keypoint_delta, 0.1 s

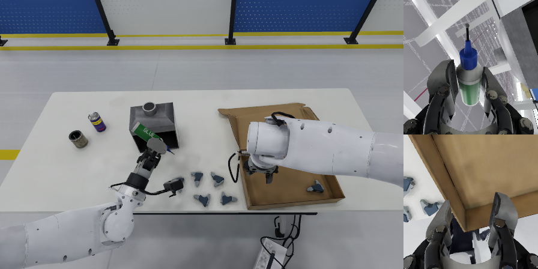R 176 676 319, 9 99 11, 98 -6 -18, 55. L -147 563 373, 36 -15 92, -48 82 32, 34. Camera 774, -2 81 58, 100 2 0

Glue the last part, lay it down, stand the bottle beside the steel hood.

R530500498506499514511496497 L500500500517472489484528511
